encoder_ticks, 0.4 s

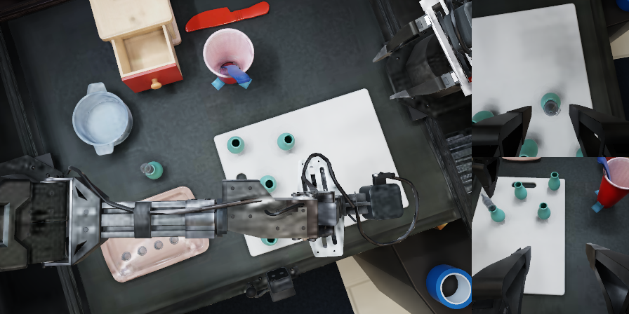R joints 6 -68 59 -2 49 2, -15 -263 219, -5 76 -65, 100 7 0, 61. L joints -18 39 -38 3 67 -9, -177 -119 135, -6 -36 -93, -99 17 0, 43. Camera -106 25 753, 8 -3 -100, -32 -95 0
2115,1272,2721,2030,2608,2073,61,1848,2488,1619,2082,2808,1944,43

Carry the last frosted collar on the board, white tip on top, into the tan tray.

2115,1272,2721,2030,2608,2073,61,1847,2492,1665,2084,2757,1940,43
